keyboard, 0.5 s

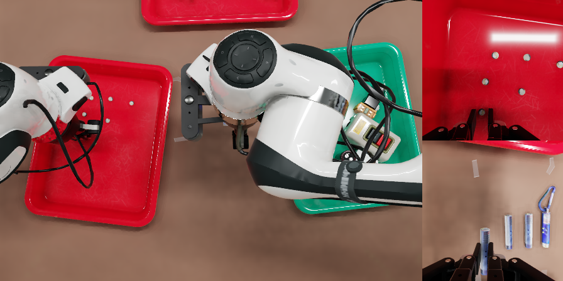R 37 792 148, 1 100 -1, -2 1 100, 13. L -289 843 129, 0 100 -1, 100 0 1, 20. Camera 865, -2 99 14, 100 2 0

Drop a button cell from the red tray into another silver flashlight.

R> a1 f27 x13 L> x1
